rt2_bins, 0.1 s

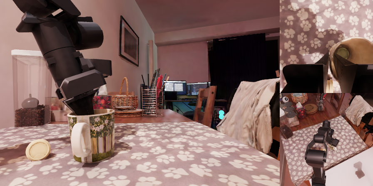R 272 -220 60, 18 -33 -93, -86 -52 1, 7. Camera -42 -322 109, 100 0 2, 0 -100 -2

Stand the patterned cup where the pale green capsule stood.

0 128 129 127 128 128 128 168
